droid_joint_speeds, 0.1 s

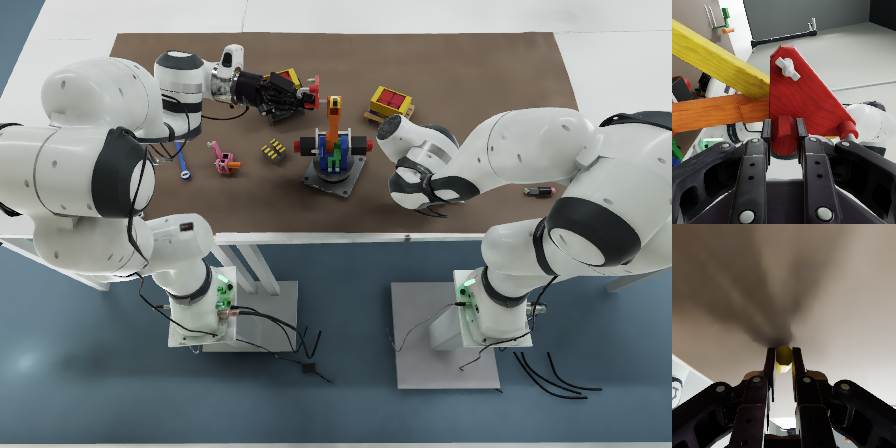R joints -1 -18 47 -158 -11 119 -34, 240 -283 22, -6 -56 -83, 99 -11 0, 16. L joints 11 -20 -23 -147 -89 83 49, 337 87 297, -22 -97 -6, -17 -2 98, 23. Camera -294 6 982, 42 2 -91, 1 -100 -2

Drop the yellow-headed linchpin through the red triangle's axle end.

[0.00, 0.00, -0.01, 0.00, 0.00, 0.00, 0.00, 1.00, -0.03, -0.10, 0.01, 0.01, 0.05, 0.09, 0.43, 1.00]
